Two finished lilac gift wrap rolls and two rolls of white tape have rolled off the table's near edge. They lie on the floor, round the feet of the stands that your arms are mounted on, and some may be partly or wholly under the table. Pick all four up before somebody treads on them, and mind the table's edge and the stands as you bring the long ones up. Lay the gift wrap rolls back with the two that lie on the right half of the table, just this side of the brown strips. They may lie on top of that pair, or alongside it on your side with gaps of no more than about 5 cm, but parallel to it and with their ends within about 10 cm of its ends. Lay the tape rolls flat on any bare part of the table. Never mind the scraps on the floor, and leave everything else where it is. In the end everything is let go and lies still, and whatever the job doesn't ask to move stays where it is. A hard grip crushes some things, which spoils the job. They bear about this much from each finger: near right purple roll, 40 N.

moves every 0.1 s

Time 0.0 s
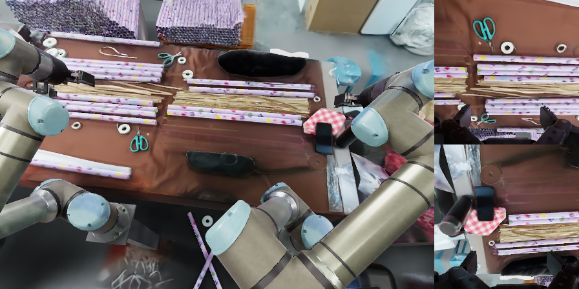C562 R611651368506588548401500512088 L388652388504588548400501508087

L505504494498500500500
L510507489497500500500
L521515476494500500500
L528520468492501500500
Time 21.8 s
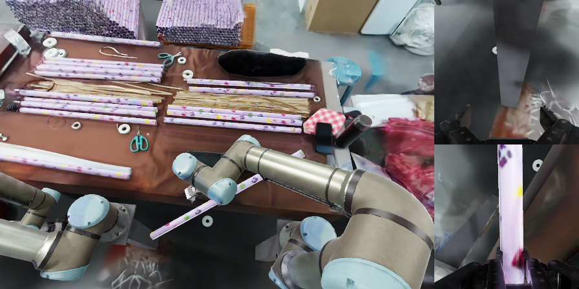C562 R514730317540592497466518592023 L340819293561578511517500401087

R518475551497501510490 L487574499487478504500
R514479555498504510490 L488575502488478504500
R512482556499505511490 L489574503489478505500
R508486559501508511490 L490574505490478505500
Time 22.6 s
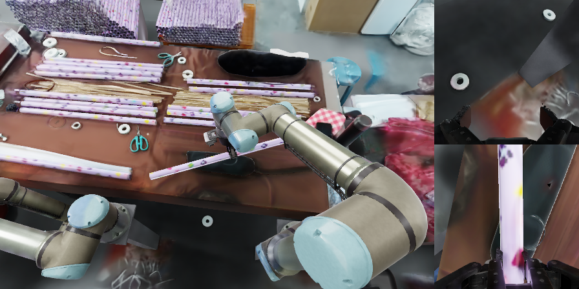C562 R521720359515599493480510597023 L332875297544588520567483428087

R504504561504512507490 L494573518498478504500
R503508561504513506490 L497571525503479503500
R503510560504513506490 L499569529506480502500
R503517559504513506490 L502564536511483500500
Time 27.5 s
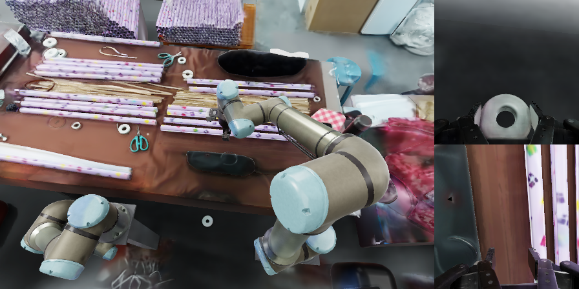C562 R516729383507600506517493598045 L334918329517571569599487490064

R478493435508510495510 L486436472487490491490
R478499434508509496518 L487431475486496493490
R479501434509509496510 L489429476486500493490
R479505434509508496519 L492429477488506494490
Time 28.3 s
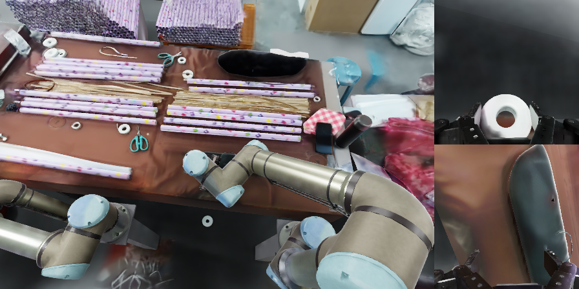C562 R501733335518595527536468587082 L329866312533584542594468488064

R482518437512507500507 L496427481493513497490
R483523438512506501506 L497426482495514497490
R484526438513507502500 L497426483497515497490
R485533441513506502500 L498426486499517498490
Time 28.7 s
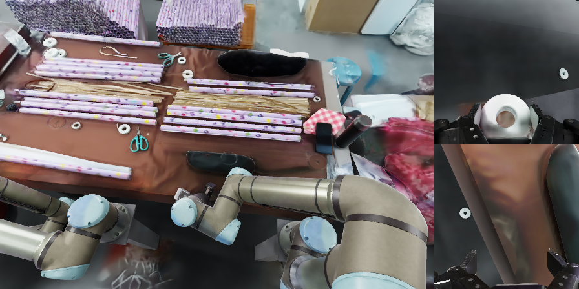C562 R495741312519589540544455578088 L328839305544585530589463473064

R486536443513507502500 L499426487500518498490
R488546452512507503500 L500425491501519498490
R488552459512507504500 L501424494502520498490
R490561475511507503500 L502424498503522498490
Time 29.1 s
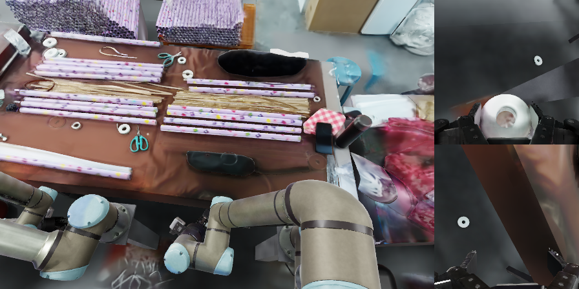C562 R491755297519584551552447567088 L329815302552583521580461455064

R492565485510508503500 L503425500504523497490
R495569497509509503500 L503425503505524497490
R496569500508508503500 L504425504506524497490
R497569505507508503500 L504425507507525498490
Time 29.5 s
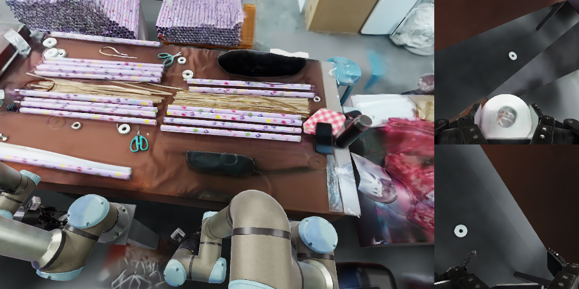C562 R488783293522578559561442553088 L331783303560579508558463428064

R497568507506508504500 L505425508507525497490
R498569510506508505500 L506425512507526497490
R498569511506507505500 L506426514507526497490
R499569512507506505500 L508430523508528496490
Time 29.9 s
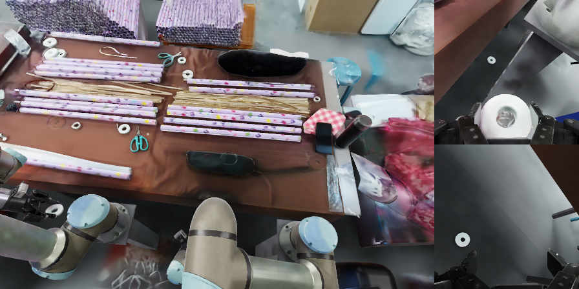C562 R487808297523574563570442543088 L333756307564577494530468410064

R500568513506506505500 L509433529508530495490
R501568513506506506500 L512443543508532494490
R500568514506507507500 L513450551507533494490
R501568513506506507500 L515462561507533493490
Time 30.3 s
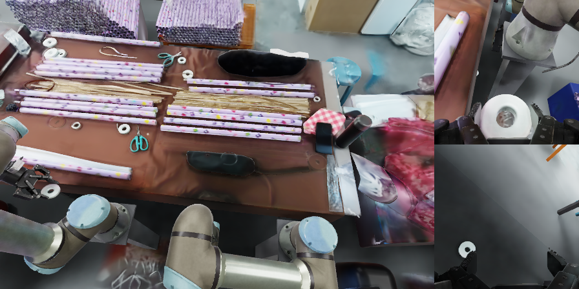C562 R486834302522571567577446532088 L337735323563573475489477403064

R501568514506506508500 L515468565506533493490
R502568514505505508500 L517479569505532493490
R502568514506506509500 L518485571504531493490
R503568514505505509500 L518493571504531494490
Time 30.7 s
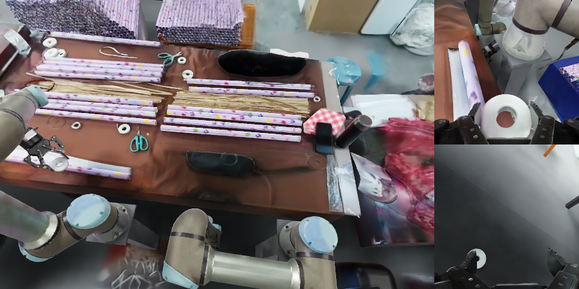C562 R486859307519569570585453523088 L343728349555570455449486415064

R503568514506505509500 L518497572504531494490
R504568515505505510500 L518504571504531494490
R504567515505506511500 L519509571503531494490
R505568515505506511500 L518522565503529495490
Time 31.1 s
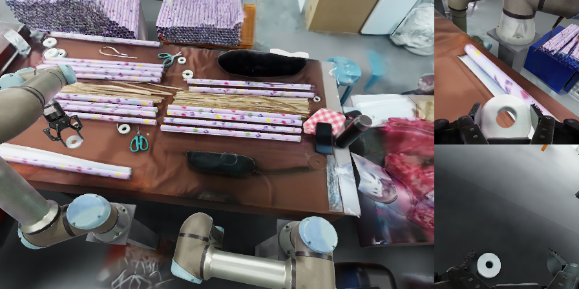C562 R487881312515567573591462516088 L348728372542569441422494437064

R504567515505506511500 L517531560503528495490
R506568515504507512500 L511542542502520496490
R507568516503508514500 L507545528501513497490
R508566517503510514500 L503541510500505499490
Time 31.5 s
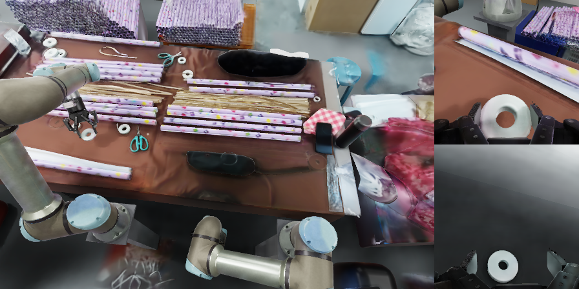C562 R488909318511565575598479504088 L353744390527569433408500462064

R508564517502511515500 L502533505
R509556516501511513500 L500523500
R509549514499510512500 L499519499
R507534511499508508500 L500510499500500500520
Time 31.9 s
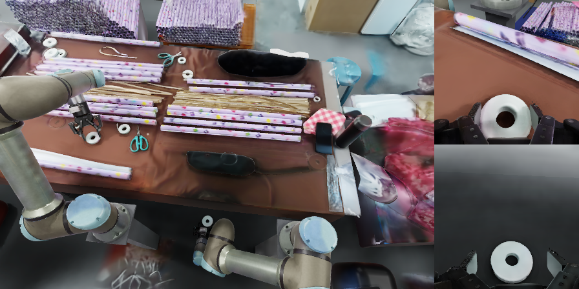C562 R490928324510566574599496491088 L353752390527569433407500463064

R506525508499506506500 L500505499500499500520
R504512503499503503500 L500501500500499500520
R503505501 L500501500500500500512
hold
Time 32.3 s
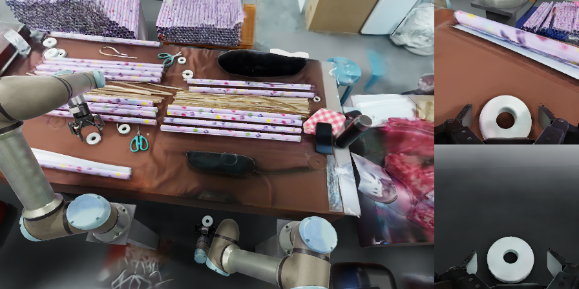C562 R492933325510567573599500487088 L353753390527569433407500462084

hold
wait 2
R500504502 L499494502
R501509505498500500500 L498487504
R503517509495500501500 L497471507
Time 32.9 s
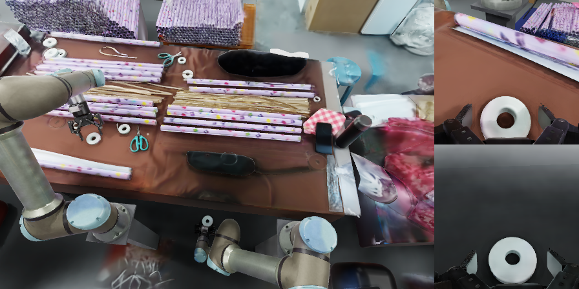C562 R491935327510569572599500487088 L353750391527569433407500463084

R505522511493500501500 L496460509
R505524512493500501500 L497444507
R505523511494500500500 L498436503
R504519509495500500500 L500436501
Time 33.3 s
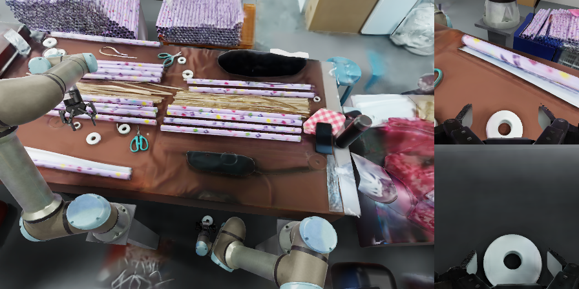C562 R492942331509574566599500487088 L352731393527569433407500463084

R503516507496500500500 L500443500
R503511504497500500500 L500459500
R502507503 L500470500
R502503501499500500469 L500486500
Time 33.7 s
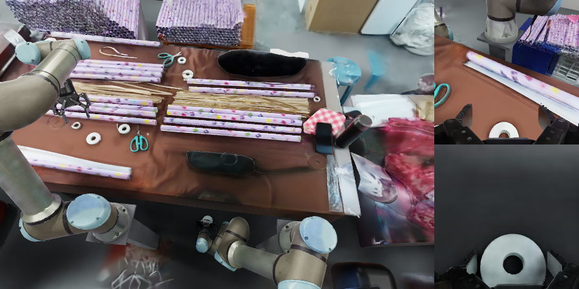C562 R492946333509577564599500487088 L352717392527569433407500463084

R501502500499500500469 L500493500
R502502499499500500470 L500498500
R500501499500500500478
R501501499500500500478
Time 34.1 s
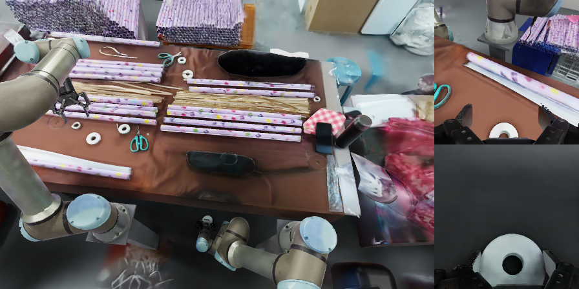C562 R492946333508577563599500487079 L352716393527569433407500463084

R501501499500500500478
R502501499
hold
hold
R498494496502499499490
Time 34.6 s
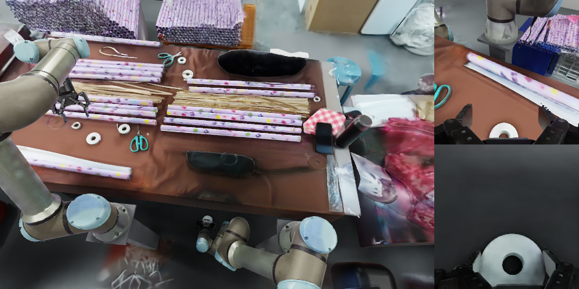C562 R492946333508577563599500487079 L352716392527569433407500463084

R495487493504497498490
R488471488508495497490
R483461485511493497490
R479449482511492496490
